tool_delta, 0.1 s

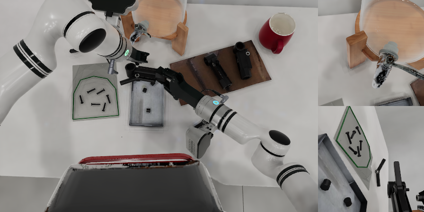R 8 698 298, -71 26 65, -7 -95 31, 30. L -58 660 330, 19 94 29, 96 -12 -24, 10. Camera 796, 0 96 29, 100 0 0

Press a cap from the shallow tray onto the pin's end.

R500500500500500500470 L497502499499500500490
